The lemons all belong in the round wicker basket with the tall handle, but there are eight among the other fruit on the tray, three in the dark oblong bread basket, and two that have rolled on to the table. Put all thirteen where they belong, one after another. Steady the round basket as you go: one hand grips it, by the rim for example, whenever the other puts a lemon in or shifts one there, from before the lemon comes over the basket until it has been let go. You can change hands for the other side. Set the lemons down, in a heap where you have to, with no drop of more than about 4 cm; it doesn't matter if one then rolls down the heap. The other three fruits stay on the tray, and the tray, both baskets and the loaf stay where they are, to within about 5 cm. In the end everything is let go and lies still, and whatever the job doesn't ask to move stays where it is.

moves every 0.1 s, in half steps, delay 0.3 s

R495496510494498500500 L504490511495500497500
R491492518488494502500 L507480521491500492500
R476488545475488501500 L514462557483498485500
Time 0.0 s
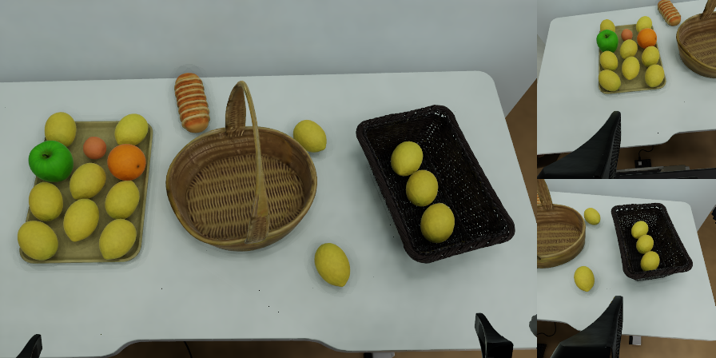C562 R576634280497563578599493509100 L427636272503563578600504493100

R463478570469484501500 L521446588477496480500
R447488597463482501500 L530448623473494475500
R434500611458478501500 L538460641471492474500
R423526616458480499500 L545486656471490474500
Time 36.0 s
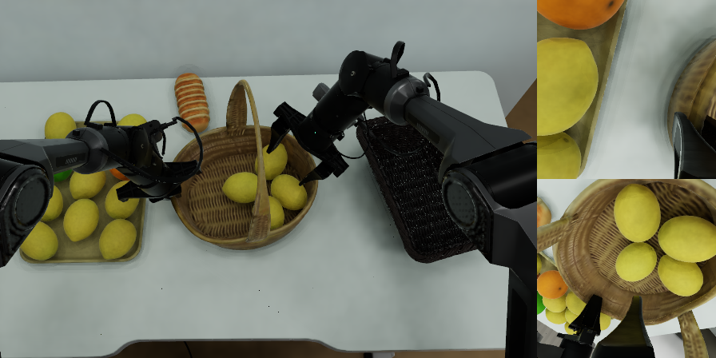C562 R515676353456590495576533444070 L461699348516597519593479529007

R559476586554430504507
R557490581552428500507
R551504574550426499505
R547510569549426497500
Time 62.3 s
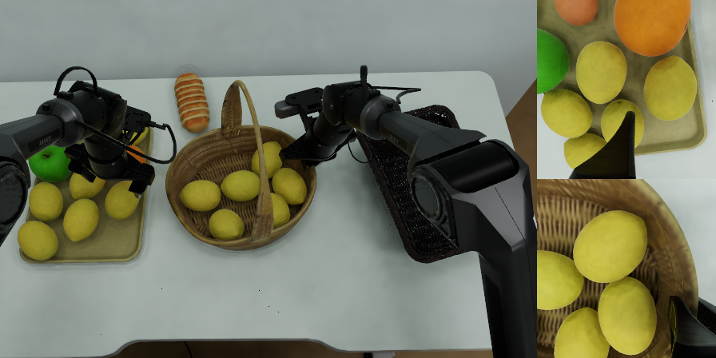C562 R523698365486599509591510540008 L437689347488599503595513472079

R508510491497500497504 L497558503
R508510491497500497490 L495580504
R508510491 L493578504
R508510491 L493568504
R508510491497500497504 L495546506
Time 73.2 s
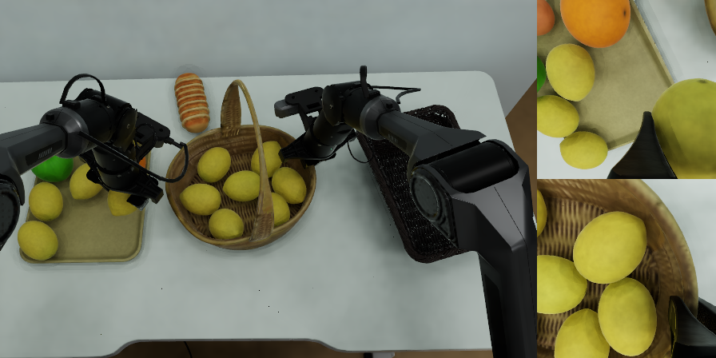C562 R523698366485598510591509540008 L454682341494600502582506444054

R508510487495500497504 L590542486494532494490
R508510487 L551550488494520495490
R510510486495500497490 L529548493497512497490
R510510486 L521534500501506496490
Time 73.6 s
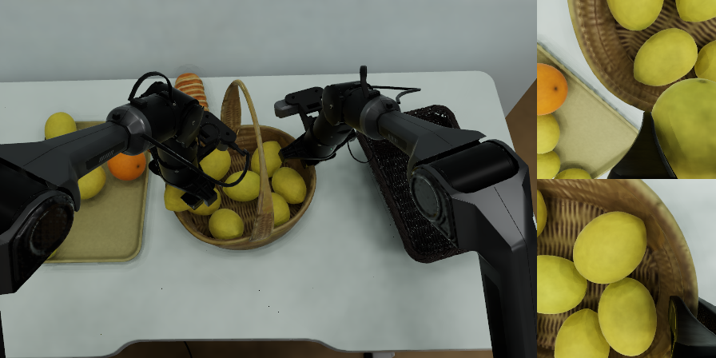C562 R523698366485598510591509540008 L471685340497600499570502429054

R510510486495500497504 L516522499
R510510486 L513512496499502498517
R508510487495500497490 L510506493497502499517
R510510486 L510502491497502499512
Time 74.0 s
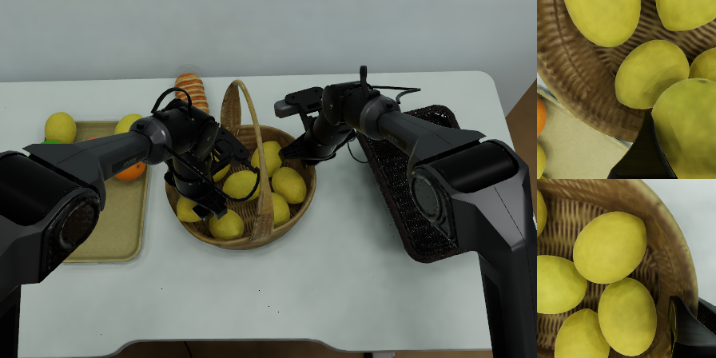C562 R523698366485598510591509540008 L474692340498600499567501426056

R510510486495500497504 L510500493
R510510486 L510498493
R510510486495500497490 L510496493
R510510486 L508496493
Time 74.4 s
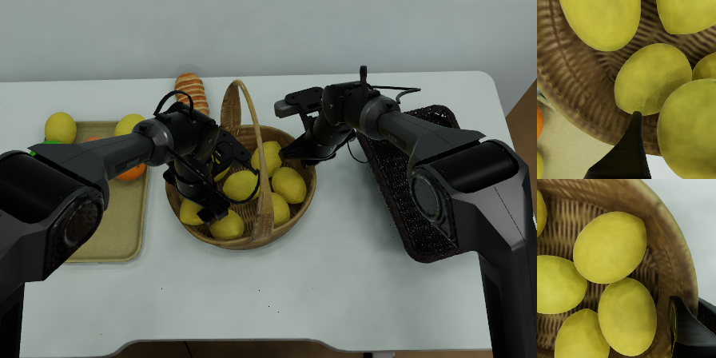C562 R523698366485598510591509540008 L474693340498600499567500426069

R510510486495500497504 L506498494
R510510486 L503498497
R510510486495500497490
R510510486
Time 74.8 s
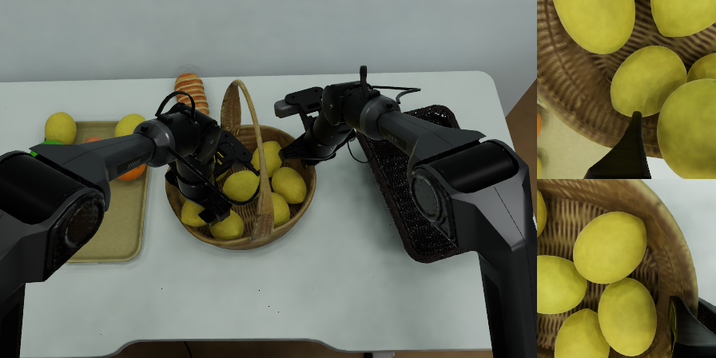C562 R523698366485598510591509540008 L475693339498600498567500425069

R510510486495500497504
R510510486 L500482500
R510510486495500497490 L502466499
R510510486 L488436502498488501500
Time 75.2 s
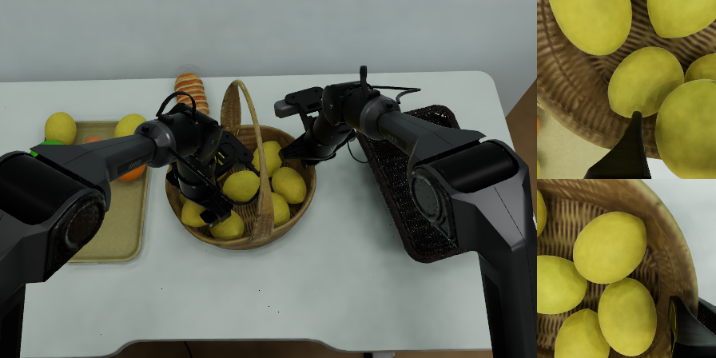C562 R523698366485598510591509540008 L475693339499600498567500425069

R510510486495500497504 L473410502496476501500
R510510486 L435410501494452502500
R510510486495500497490 L399422500494432502500
R510510486495500497492 L369446497493420504500
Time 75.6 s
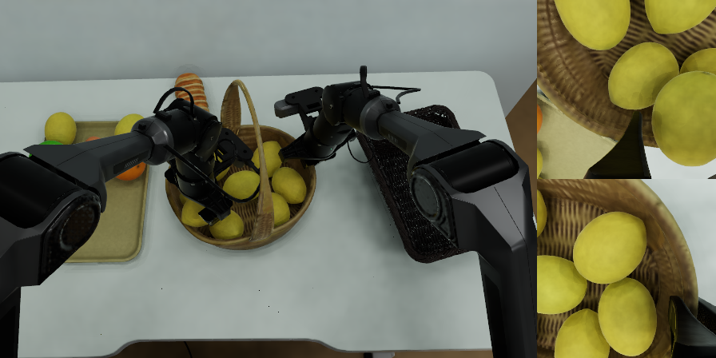C562 R523698366485598510591509540008 L474685338498600496570499429069

R510510486495500497504 L355464487491416505500
R510510486 L350474478492416507500
R510510486495500497490 L351474472494416506500
R510510486495500497492 L350476470497418505505
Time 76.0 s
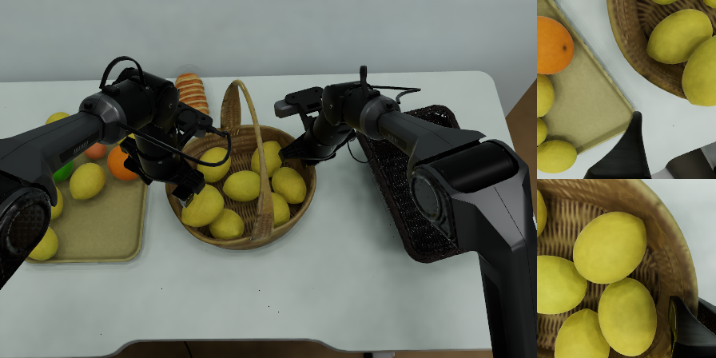C562 R523698366485598510591509540008 L454676338498600493593499463069

R510510486495500497504 L351478467500418506505
R510510486495500497500 L353486467502418506506
R510510486495500497490 L356494470506416505500
R510510486495500497492 L362514474509416503505
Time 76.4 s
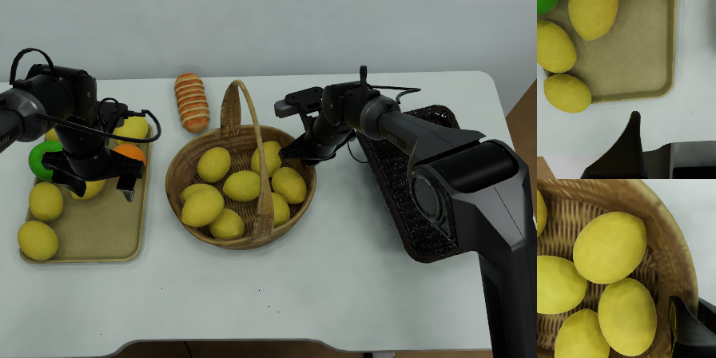C562 R523698366485598510591509540008 L433673334499600491600501502074

R510510486495500497504 L368530479512416505500
R510510486495500497500 L397560486511430503500
R510510486495500497490 L424582492511444503500
R510510486495500497492 L458582499509466501500
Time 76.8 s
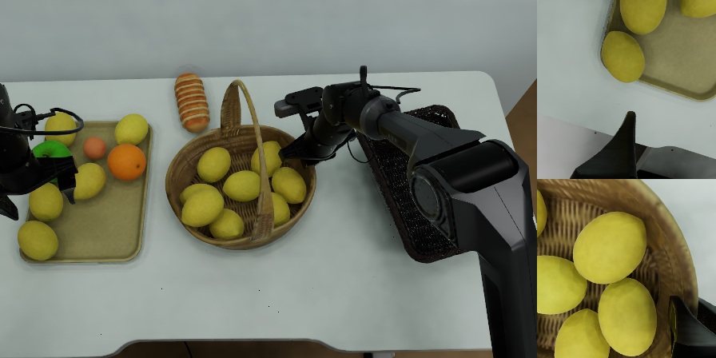C562 R523698366485598510591509540008 L408675328500600493586503551080

R510510486495500497504 L482572502504482501500
R510510486495500497500 L490542503503490501500
R510510486495500497490 L494522502502494499500
R510510486495500497492 L496510499
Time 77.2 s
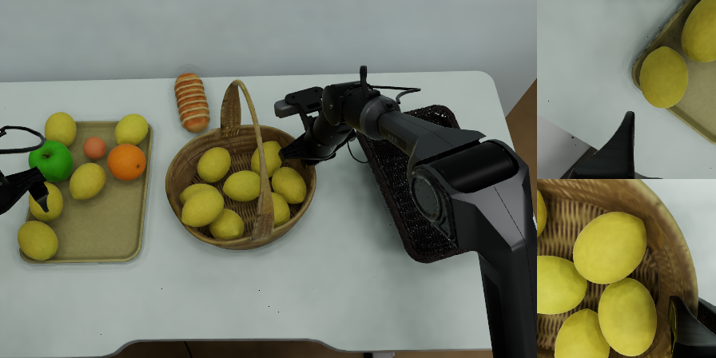C562 R523698366485598510591509540008 L401686327500600497576502565080

R510510486495500497504 L496508499
R510510486495500497500 L495506497
R510510486495500497490 L495506497
R510510486495500497492 L495506497
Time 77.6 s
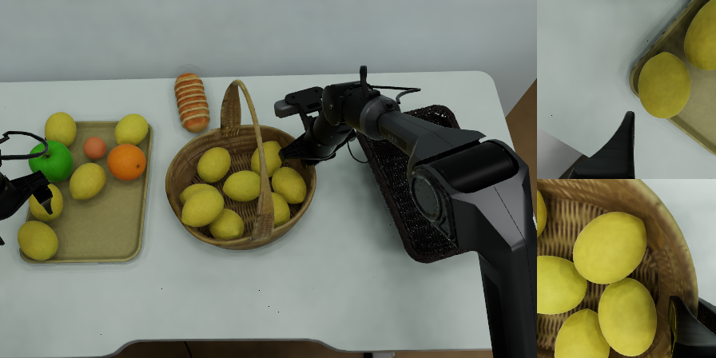C562 R523698366485598510591509540008 L402688328501600498575501566080

R510510486495500497504 L497504497
R510510486495500497500
R510510486495500497490
R510510486495500497492
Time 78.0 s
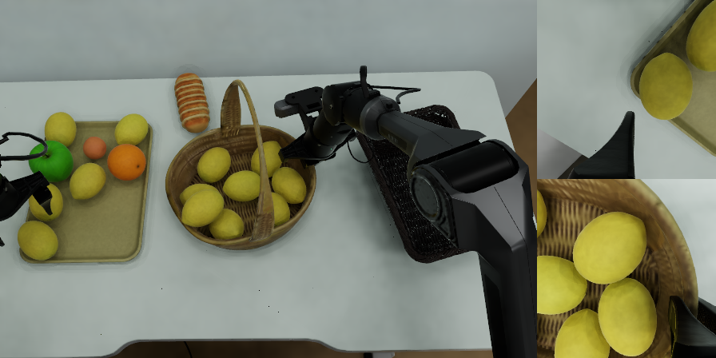C562 R523698366485598510591509540008 L401689327501600498575501567080

R510510486495500497504
R510510486495500497500 L498516501
R510510486495500497490 L496530501500498500500
R510510486495500497492 L496558501
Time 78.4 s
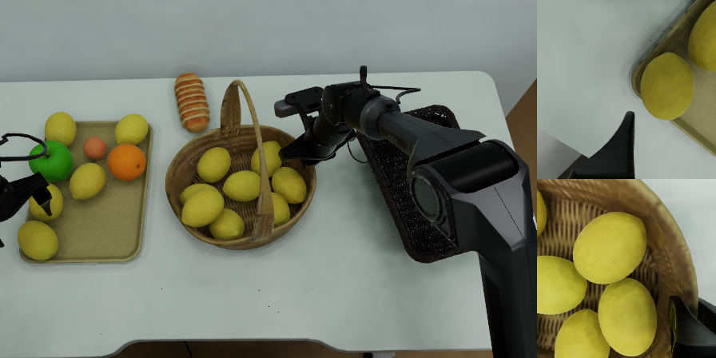C562 R523698366485598510591509540008 L401689327501600498575501567080

R510510486495500497504 L496578501500496500500
R510510486495500497500 L497578503
R510510486495500497490 L499568503
R510510486495500497492 L499546504
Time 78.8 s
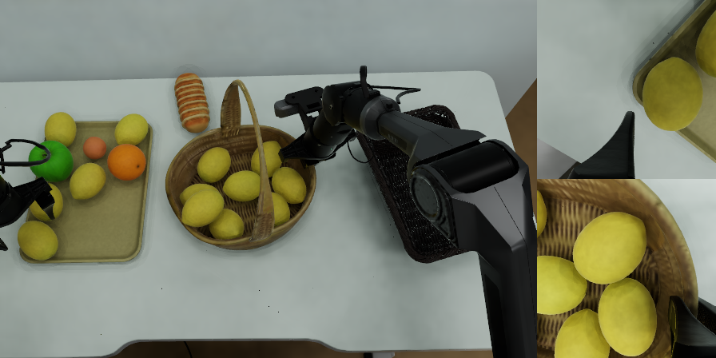C562 R523698366485598510591509540008 L400697327501600497574501567080

R510510486495500497504 L499534504
R510510486495500497500 L501518504501498502460
R510510486495500497490 L501510502501498502460
R510510486495500497492 L501502502500498500474
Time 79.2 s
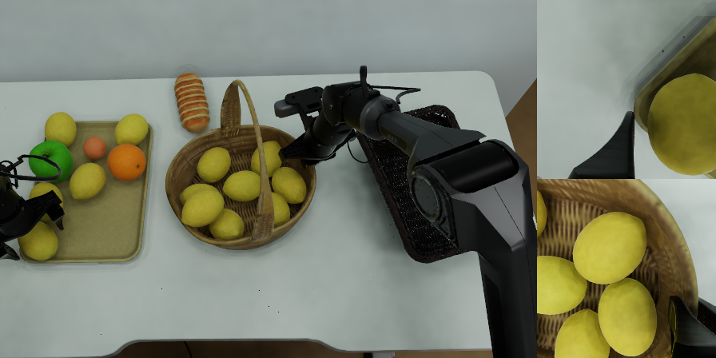C562 R523698366485598510591509540008 L400707327501600497574501568073

R510510486495500497504 L499502503500500500484
R510510486495500497500 L501502502500502500485
R510510486495500497490 L501502502501502502485
R510510486495500497492
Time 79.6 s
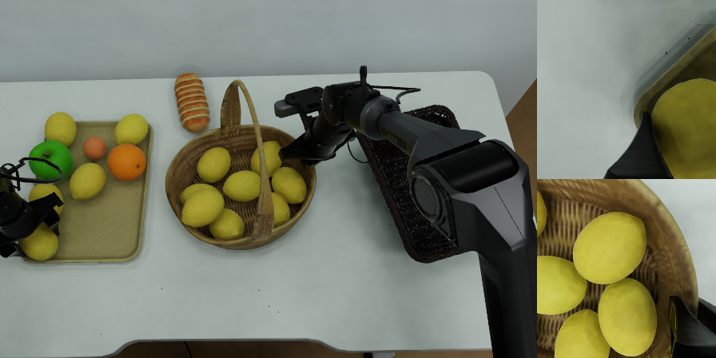C562 R523698366485598510591509540008 L400707327501600498573501569056

R510510486495500497504
R510510486495500497500
R510510486495500497490
R510510486495500497492 L498482501
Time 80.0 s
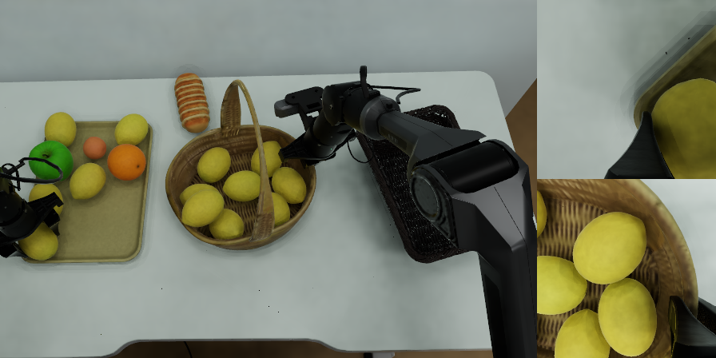C562 R523698366485598510591509540008 L400707327501600498573501569056

R510510486495500497504 L498464501
R510510486495500497500 L512426505
R510510486495500497490 L524392511501504502490
R510510486495500497492 L567388527499510503490
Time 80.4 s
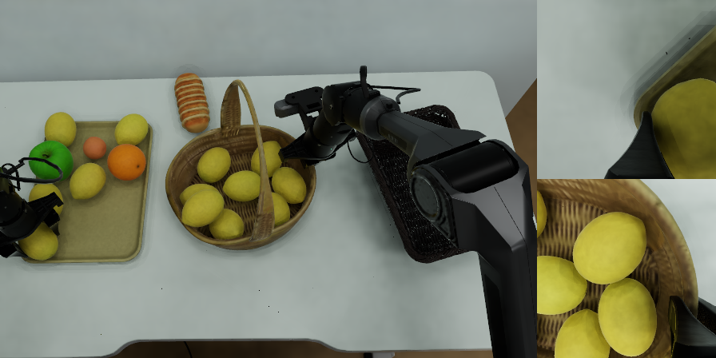C562 R523698366485598510591509540008 L400707327501600498572501569056

R510510486495500497504 L602396543497514505490
R510510486495500497500 L630418560500516506490
R510510486495500497490 L644432566500516508490
R510510486495500497492 L649444566502516508490
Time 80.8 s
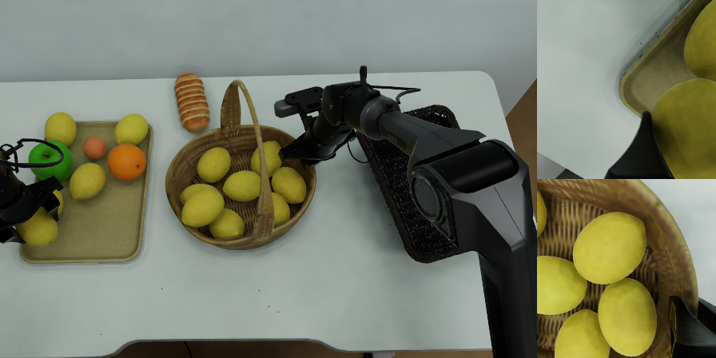C562 R523698366485598510591509540008 L408693332499600499575502566056

R510510486495500497504 L651452566502516508490
R510510486495500497500 L651464561501516510490
R510510486495500497490 L651470559501516510490
R510510486495500497492 L646480557504516511490
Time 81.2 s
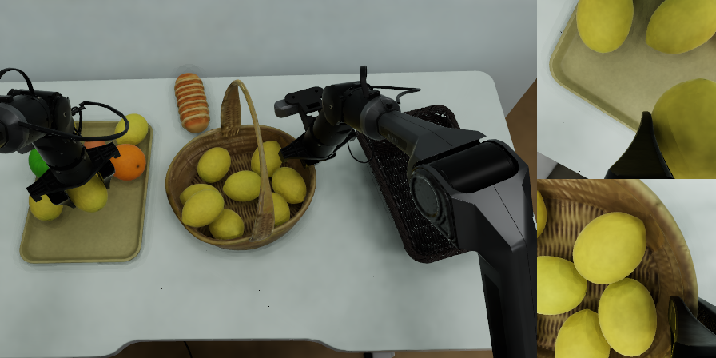C562 R523698366485598510591509540008 L436684346495600502582503557056

R510510486495500497504 L641488554504516511490
R510510486495500497500 L607518542503512510490
R510510486495500497490 L575540531502508508490
R510510486495500497492 L535550518500504506490
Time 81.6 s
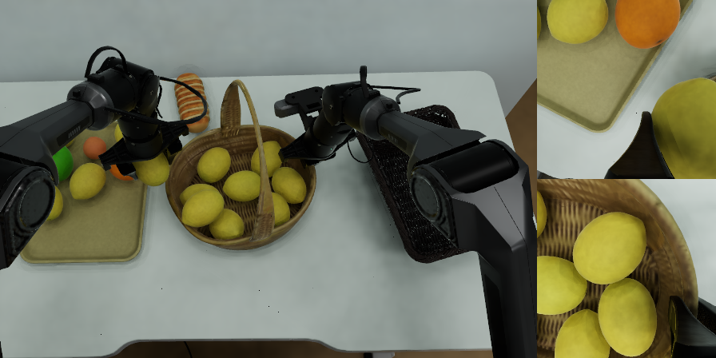C562 R523698366485598510591509540008 L458683356491599506587505550056

R510510486495500497504 L514548510
R510510486495500497500 L503530510
R510510486495500497490 L503516510
R510510486495500497492 L502504508504502501515
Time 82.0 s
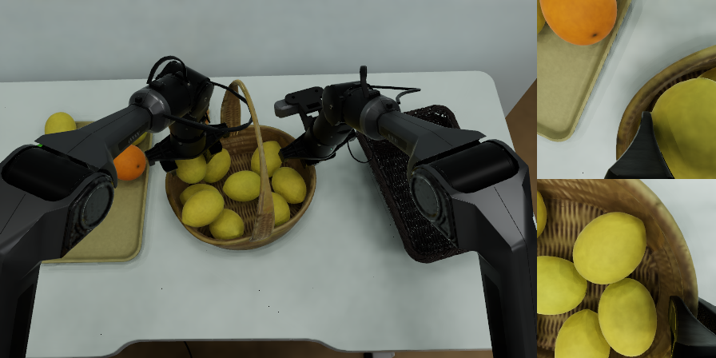C562 R523698366485598510591509540008 L467692358487599505588509547056

R510510486495500497504 L501504504503502501515
R510510486495500497500 L500502500500500500512
R510510486495500497490
R510510486495500497492
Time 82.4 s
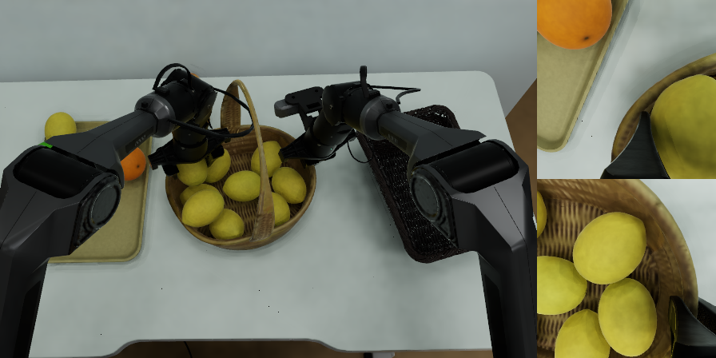C562 R523698366485598510591509540008 L467694360487599507588508546069

R510510486495500497504
R510510486495500497500
R510510486495500497490
R510510486495500497492
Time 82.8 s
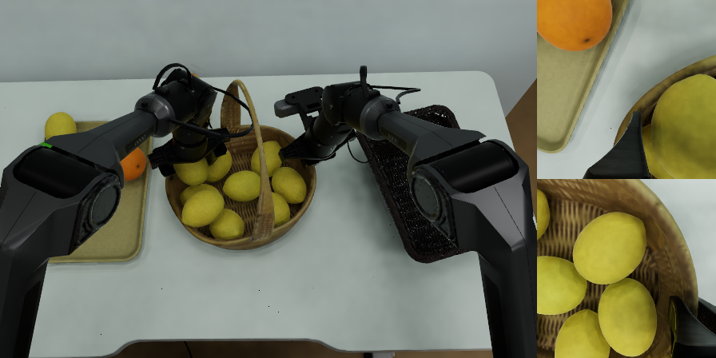C562 R523698366485598511591509540008 L467694360487599507588508546070

R510510486495500497504
R510510486495500497500 L503482497
R510510486494500495490 L503464497
R510510486495500497492 L491428492497502499500
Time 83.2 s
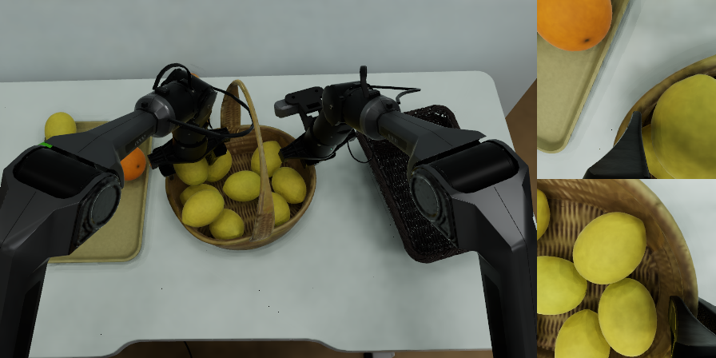C562 R523698366485598511591509540008 L467694360487599507588508546070

R510510486495500497504 L482392491499504496500
R510510486495500497500 L441384485498508492500
R510510486495500497490 L399394479498510488500
R510510486495500497492 L357426472496512487500
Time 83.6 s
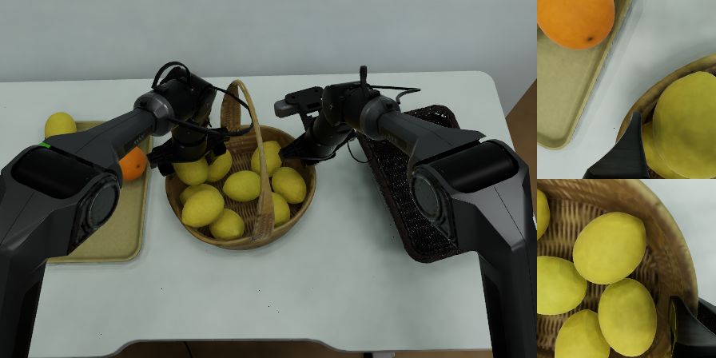C562 R523698366485598511591509540008 L467689359487599506589508546070

R510510486495500497504 L339450469496512487500
R510510486495500497500 L337464469500514485500
R510510486495500497490 L340468473502514485500
R510510486495500497492 L340472473503514484500
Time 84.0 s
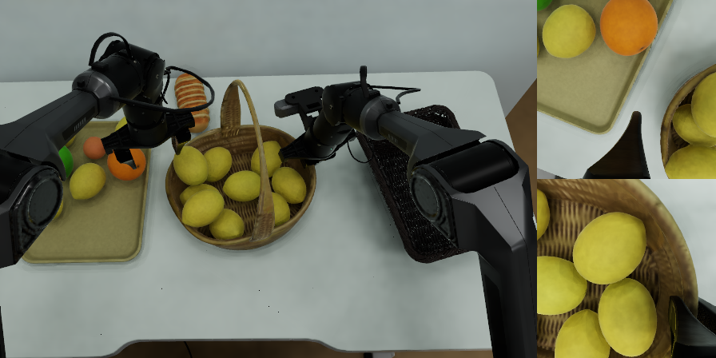C562 R523698366485598511591509540008 L447677354494600502591504541070

R510510486494500495504 L340476473503512484500
R510510486495500497500 L347490473506512486500
R510510486495500497490 L354502475507512487500
R510510486495500497492 L392532484507510489500
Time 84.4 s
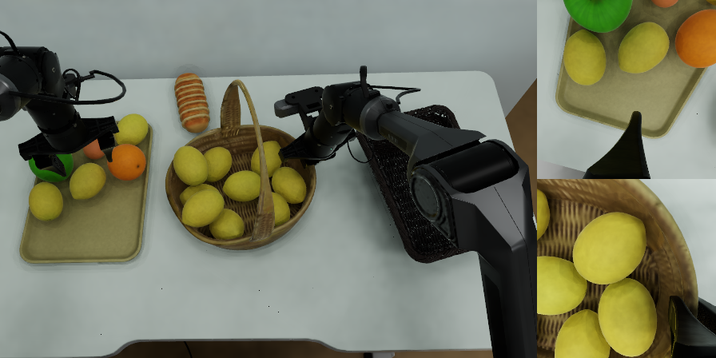C562 R523698366485598511591509540008 L417676349504600501593496536070

R510510486495500497504 L428560491506508492500
R510510486495500497500 L468570499505506494500
R510510486494500495490 L495562504503506497500
R510510486494500495492 L502532506
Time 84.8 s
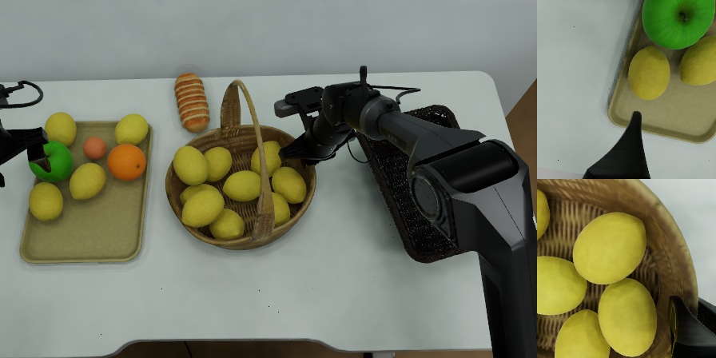C562 R523698366485598511591509540008 L399680346510599503594490533070

R510510486495500497504 L502508506
R510510486495500497500 L501496504
R510510486494500495490 L503492503
R510510486494500495492 L503492501
